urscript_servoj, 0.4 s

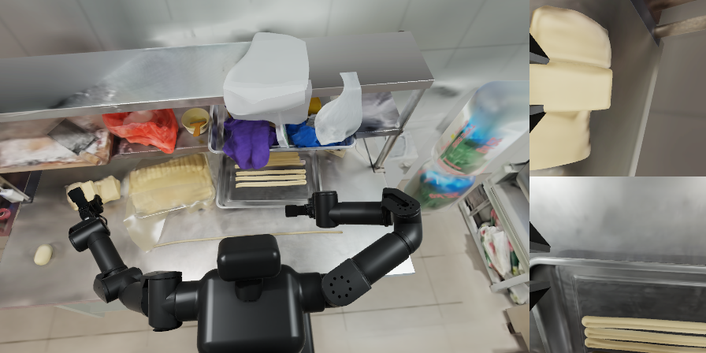R joints -100 -61 125 -132 -36 62 1, 421 -264 108, 50 -2 -87, 87 0 50, 27. L joints -23 41 18 -56 24 31 -8, 527 711 98, 75 39 -53, 45 -89 -1, 35. Camera -159 -40 1373, 51 -2 -86, -6 -100 -1
servoj([-1.7532, -1.0723, 2.1858, -2.3118, -0.6368, 1.0795, 0.0193]) # right
rq_move(191) # right
servoj([-0.3989, 0.7093, 0.3178, -0.9785, 0.4174, 0.5482, -0.1404]) # left
rq_move(171) # left

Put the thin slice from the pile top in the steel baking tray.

rq_move(190) # right
servoj([-0.2669, 0.7514, 0.3895, -1.0876, 0.4270, 0.6184, -0.1034]) # left
rq_move(195) # left
